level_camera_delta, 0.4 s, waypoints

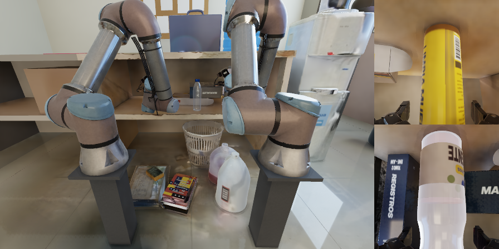R 291 170 1138, 19 19 96, -98 0 20, 88. L -235 218 1153, -14 31 94, -99 0 -15, 87. Camera 333, 0 38 92, 100 1 0

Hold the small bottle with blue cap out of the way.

R415514371495474501499 L516537372494495499501
